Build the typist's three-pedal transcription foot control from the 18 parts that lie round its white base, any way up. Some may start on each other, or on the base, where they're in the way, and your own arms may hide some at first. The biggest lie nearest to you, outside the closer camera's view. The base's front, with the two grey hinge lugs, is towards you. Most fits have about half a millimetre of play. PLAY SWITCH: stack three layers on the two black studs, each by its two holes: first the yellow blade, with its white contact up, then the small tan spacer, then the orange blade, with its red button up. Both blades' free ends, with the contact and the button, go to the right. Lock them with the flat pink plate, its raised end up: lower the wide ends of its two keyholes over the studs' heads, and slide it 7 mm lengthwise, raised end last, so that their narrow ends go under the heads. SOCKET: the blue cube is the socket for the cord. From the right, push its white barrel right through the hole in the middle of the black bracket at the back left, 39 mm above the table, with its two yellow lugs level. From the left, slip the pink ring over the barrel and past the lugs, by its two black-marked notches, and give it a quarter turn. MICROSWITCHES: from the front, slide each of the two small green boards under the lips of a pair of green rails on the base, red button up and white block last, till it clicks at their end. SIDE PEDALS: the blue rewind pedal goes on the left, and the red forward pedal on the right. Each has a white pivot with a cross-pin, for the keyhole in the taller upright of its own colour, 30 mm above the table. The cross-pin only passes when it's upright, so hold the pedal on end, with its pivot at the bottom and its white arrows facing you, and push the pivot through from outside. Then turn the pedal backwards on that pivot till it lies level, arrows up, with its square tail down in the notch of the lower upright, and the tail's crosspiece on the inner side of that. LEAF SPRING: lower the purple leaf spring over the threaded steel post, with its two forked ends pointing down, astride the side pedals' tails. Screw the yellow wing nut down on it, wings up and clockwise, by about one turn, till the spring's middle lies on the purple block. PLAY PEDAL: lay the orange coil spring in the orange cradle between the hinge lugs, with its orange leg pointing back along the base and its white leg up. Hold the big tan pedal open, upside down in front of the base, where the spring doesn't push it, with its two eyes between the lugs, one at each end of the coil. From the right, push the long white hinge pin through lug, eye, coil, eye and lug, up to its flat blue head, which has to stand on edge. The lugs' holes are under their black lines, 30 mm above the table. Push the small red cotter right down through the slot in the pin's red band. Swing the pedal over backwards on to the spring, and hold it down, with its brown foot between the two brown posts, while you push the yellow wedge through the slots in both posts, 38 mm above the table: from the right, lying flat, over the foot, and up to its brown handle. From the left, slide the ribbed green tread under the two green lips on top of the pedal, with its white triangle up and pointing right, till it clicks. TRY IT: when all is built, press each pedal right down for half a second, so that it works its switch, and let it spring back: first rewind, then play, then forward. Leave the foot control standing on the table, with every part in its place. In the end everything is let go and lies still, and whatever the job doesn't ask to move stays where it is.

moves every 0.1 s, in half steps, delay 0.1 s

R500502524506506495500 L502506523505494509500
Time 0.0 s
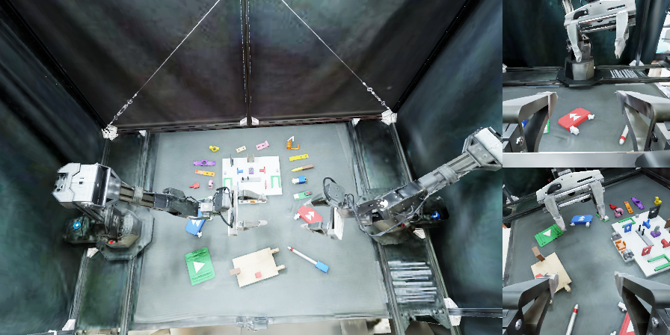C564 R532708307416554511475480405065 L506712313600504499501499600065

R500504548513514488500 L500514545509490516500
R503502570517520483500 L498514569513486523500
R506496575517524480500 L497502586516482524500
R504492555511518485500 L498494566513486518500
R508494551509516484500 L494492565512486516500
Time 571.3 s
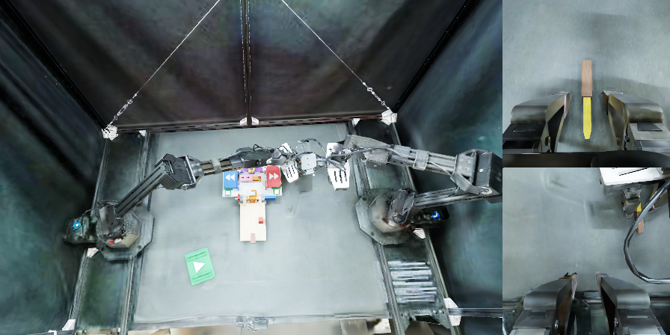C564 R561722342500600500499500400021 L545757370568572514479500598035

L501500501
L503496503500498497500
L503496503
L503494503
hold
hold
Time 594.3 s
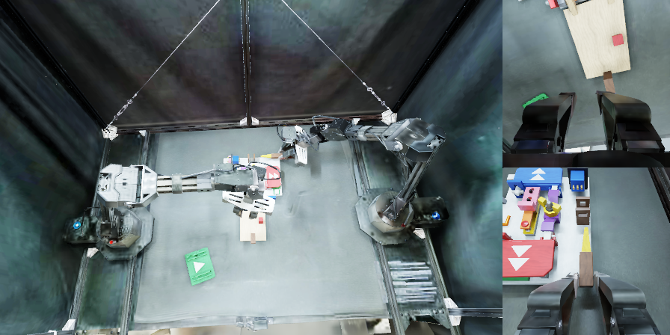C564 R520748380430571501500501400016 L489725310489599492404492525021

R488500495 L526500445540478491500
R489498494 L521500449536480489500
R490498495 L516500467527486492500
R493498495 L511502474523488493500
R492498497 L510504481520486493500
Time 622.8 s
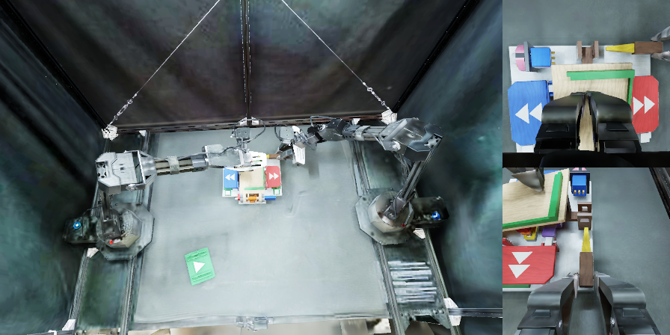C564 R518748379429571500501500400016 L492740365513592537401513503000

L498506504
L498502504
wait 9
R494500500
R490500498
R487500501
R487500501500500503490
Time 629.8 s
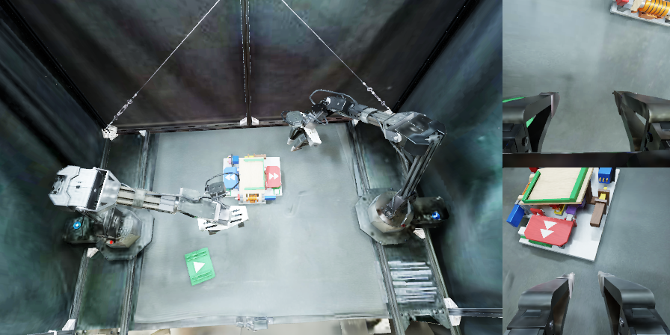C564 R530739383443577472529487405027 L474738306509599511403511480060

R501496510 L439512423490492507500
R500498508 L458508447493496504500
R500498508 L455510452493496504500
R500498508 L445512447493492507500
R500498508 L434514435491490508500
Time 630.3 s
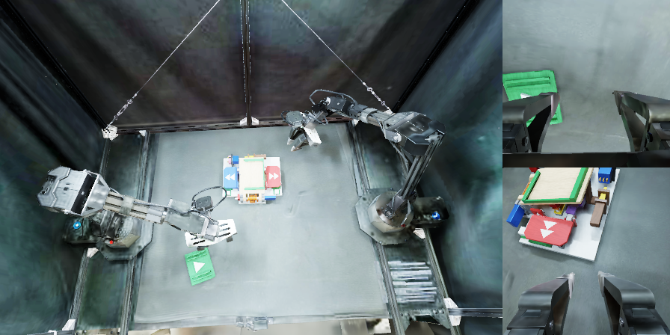C564 R530739383443577472529487405027 L465740294506600506404507473060

R500498508 L450510450493496507500
R501498510 L456514459495496507500
R500496508 L454520463495494507500
R501498510 L453520462495496507500
R500498508 L457520464495498507500
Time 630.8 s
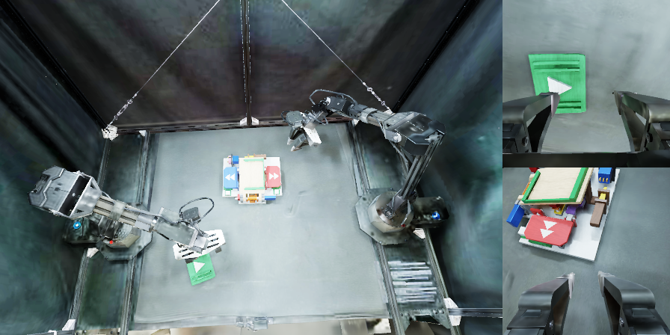C564 R530739383443577472529487405027 L455742286502600502405503468060

R501498510 L470514476497498505500
R501498510 L478516482
R500498508 L481520485
R500498506 L481524485
R498500504 L481526485
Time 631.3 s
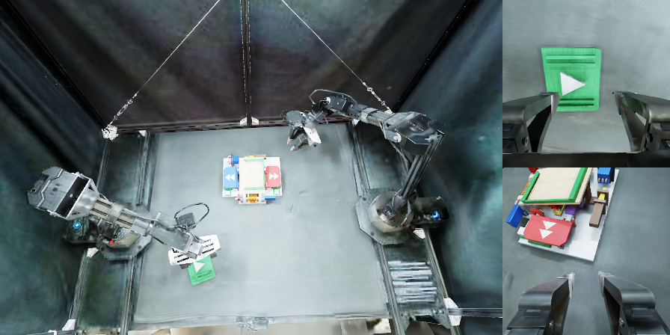C564 R530738383443577472529487405027 L452745282502600500405502467060

R500498503 L482522486
L482524489
L484526491500498506500
L485524489
L484520491
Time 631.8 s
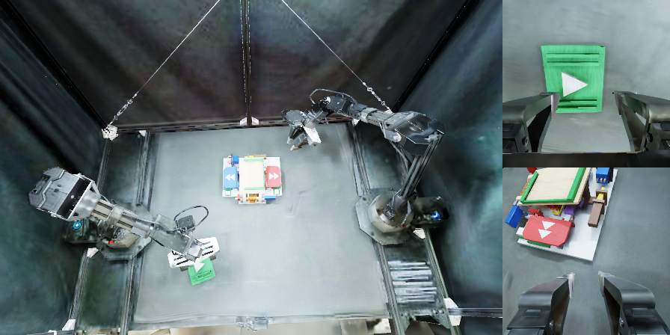C564 R530738384443577472528487405027 L451748281502600500406502467060

L484516491
L483512493
L485512492
L485512495
L486512494
L486512494
L486512494
L486512494
L486512494
L486510494
L486510494
L486510494
L486510494
L486510494
L486510494
L486510494
L488508495
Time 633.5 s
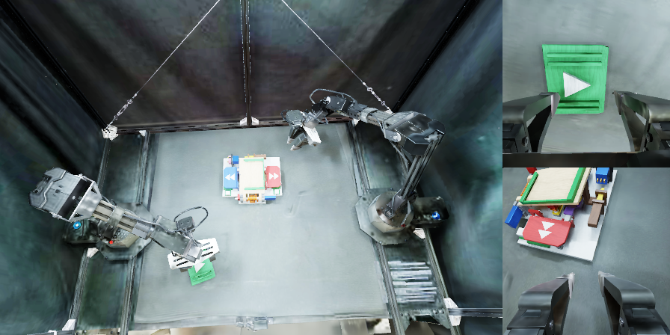C564 R530738384442577472528487405027 L451749281502600500406502467060

L489508497
L489508497
L490508495
L489508497
L489508497
L489508497
L492508497
L492508497
L495506497
L495504497
L495504497
L490508495
L488512492501500504500
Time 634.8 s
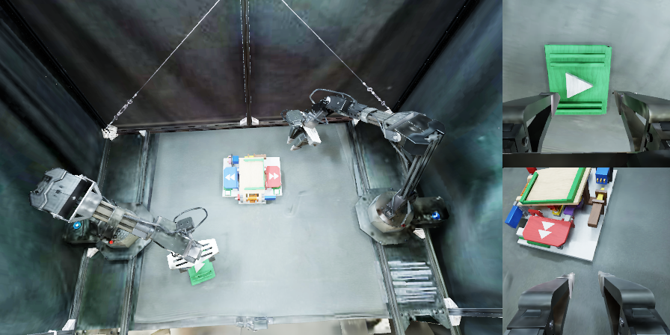C564 R530738384442577472528487405027 L450749280501600500406501467060

L486516491
L486518491
L489512494
L490514495
L492516494
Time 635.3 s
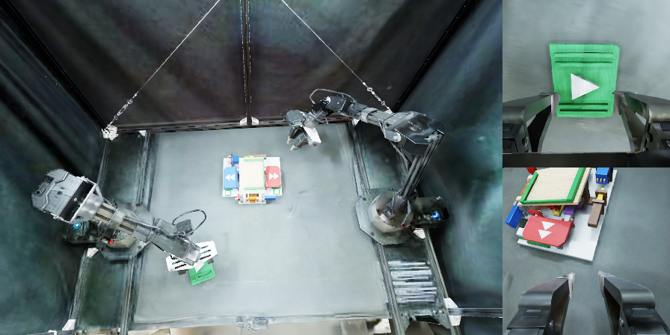C564 R530738384442577472528487405027 L449751279500600500406500467060

L493518495
L493520498
L493518498
L493518498
L494520500
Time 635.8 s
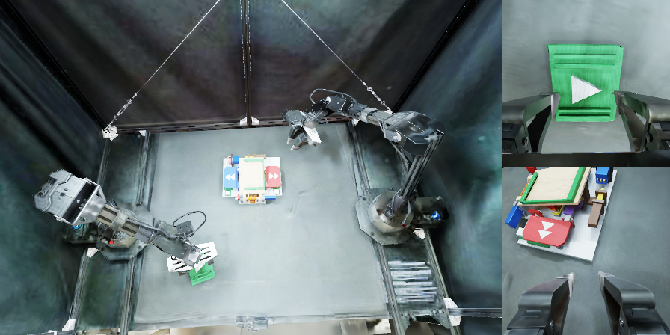C564 R530738384442577472528487405027 L448754279500600500406500467060

L494516500
L494514500
L493512498
L493512498
L493514498
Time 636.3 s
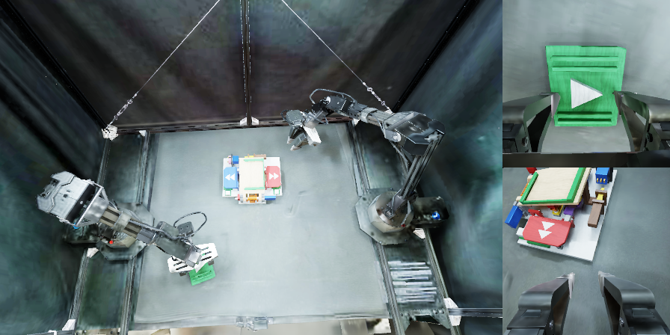C564 R530738384442577472528487405027 L448757279500600500406500467060

L496512498
L500500500500500500500
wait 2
L497498500
L499496499
L500496500
L499498501
L500500500
L500500500500500500460
L500500500500500500460
L499500499500500500460
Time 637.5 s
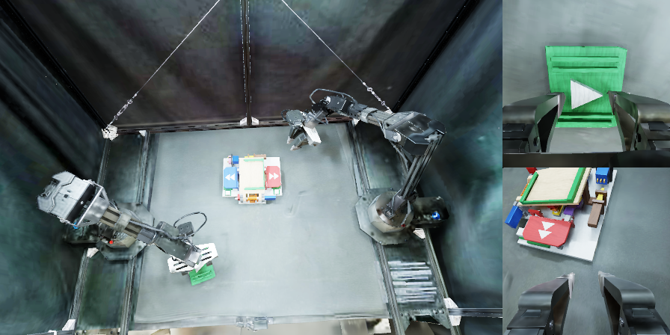C564 R530738384442577472528487405027 L448757279500600500406500467041

L497500500500500500466
L499500501500500500466
L500500500500500500466
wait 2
L500494500
L497490500
L497480500
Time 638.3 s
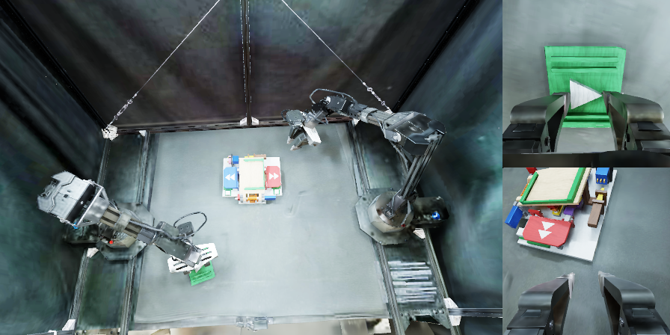C564 R530738384442577472528487405027 L448757279500600500406500467035

L501472499
L503464497
L506460497
L506462497
L504468499
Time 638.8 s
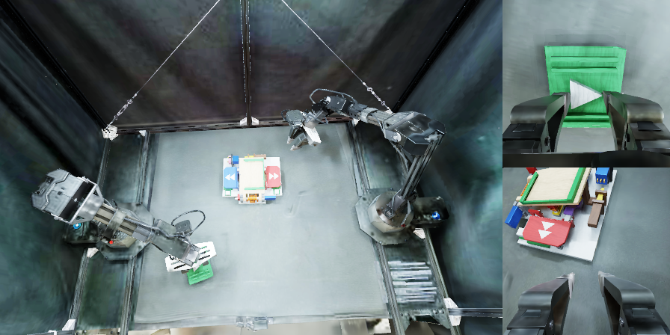C564 R530738384442577472528487405027 L447752279499600501406499467035

L506474497
L506480497
L504486496
L506490497
L506492497
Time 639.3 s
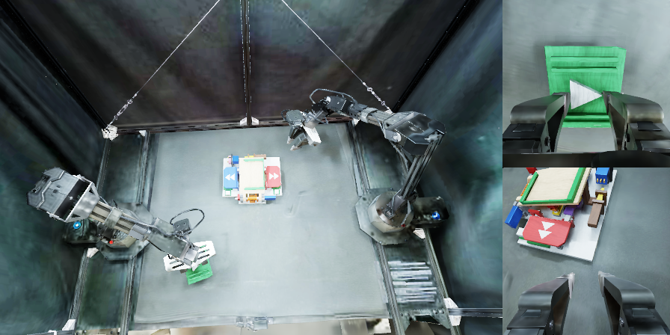C564 R530738384442577472528487405027 L447748279499600501406499467035

L506492497
L506492497
L506492497
L506492497
L506492497
L506492497
L506492497
L506492497
L506492497
L506492497
L506492497
L506492497
L506492497
L506492497
L506492497
L506492497
L506492497
L506492497
L506492497
L506492497
L506492497
L506492497
R486514496503500500500 L522486513500504497490
R475528493 L538482528502506496490
R470542484500500500473 L551478548502508496490
R470550476497498500473 L556478563504510496490
R475552474496498498487 L553478562506508497490
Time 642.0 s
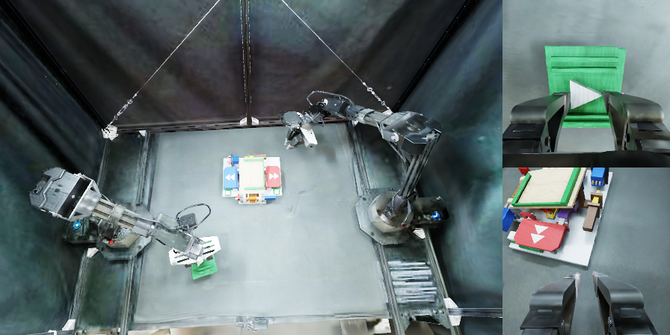C564 R526741384441577475527490404007 L453745284501600502404501472035

R483544478495498497500 L547480565506508497490
R487540479495498497500 L547478568504510499490
R488536481 L546478572504508499490
R491532481 L541478576506508500490
R494530481 L538478576506508500490
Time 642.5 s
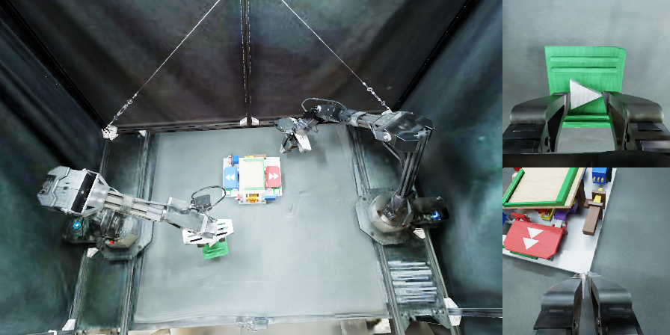C564 R522746382441576474527489404000 L463741298502600506402503479035

R495528483 L535478576507508499490
R497522484 L531478580507508499490
R499520484 L528476582506508500490
R501518486 L525476582506506500490
R502516485 L522476585507506502490
